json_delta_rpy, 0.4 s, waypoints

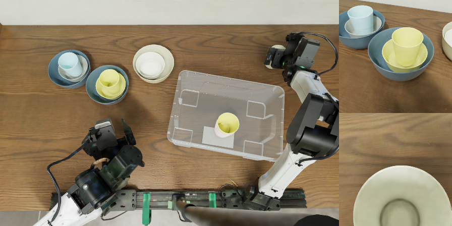R 548 -410 104, 76 -10 -64, -12 -99 1, 92. L 215 222 217, 89 28 -37, 30 -95 0, 93. Camera 25 40 904, 32 -1 -95, 0 -100 1

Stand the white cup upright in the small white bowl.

{"right": {"position": {"x": 13.9, "y": 4.7, "z": -37.7}, "rotation": {"roll": 0.8, "pitch": 1.2, "yaw": -0.6}, "grip": 0.96}, "left": {"rotation": {"roll": -0.1, "pitch": -0.1, "yaw": -0.1}}}
